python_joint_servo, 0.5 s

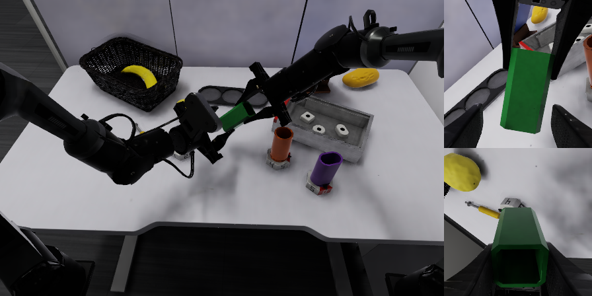R joints 25 112 -75 56 56 34, 343 -13 134, 1 70 -72, -71 -49 -50, 39. L joints -36 99 -23 7 -57 27, 320 42 121, 74 -61 -29, -67 -61 -42, 57. Camera -93 16 536, 63 4 -77, 5 -100 -1
right.servo_j([0.434, 1.957, -1.317, 0.971, 0.972, 0.585])
right.gripper.move(0.039)
left.servo_j([-0.623, 1.736, -0.400, 0.115, -0.986, 0.470])
left.gripper.move(0.057)

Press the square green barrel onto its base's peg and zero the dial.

right.gripper.move(0.000)
left.servo_j([-0.822, 1.718, -0.351, -0.406, -1.015, 0.368])
